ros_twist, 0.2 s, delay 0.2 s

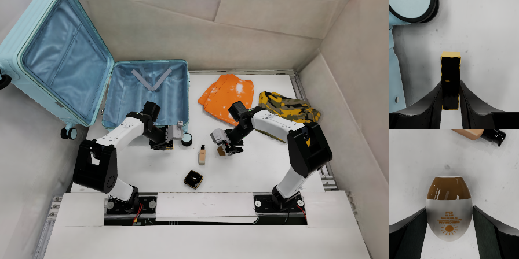R 237 -107 49, -19 53 -83, 94 35 1, 61. L 248 182 60, 5 -48 -88, -100 -5 -3, 22. Camera -195 40 927, 52 0 -85, -1 -100 -1

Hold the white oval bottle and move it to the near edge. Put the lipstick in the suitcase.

right_twist: {linear: {x: -0.001, y: 0.000, z: 0.012}, angular: {x: -0.03, y: 0.03, z: 0.03}}
right_gripper: {position: 0.047}
left_twist: {linear: {x: 0.000, y: 0.001, z: 0.018}, angular: {x: -0.02, y: 0.01, z: 0.00}}
left_gripper: {position: 0.009}
